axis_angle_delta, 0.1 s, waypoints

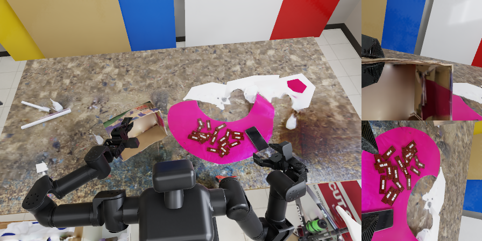R 268 -446 259, 75 31 -59, 38 -92 1, 95. L 508 216 264, 89 -32 -32, -39 -18 -90, 3. Camera -141 -31 1329, 50 -2 -87, -9 -100 -2

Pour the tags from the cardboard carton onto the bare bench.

left position: -0.9 -0.8 0.1; rotation: -0.49 0.87 -0.01 13.1; gripper: 0.0
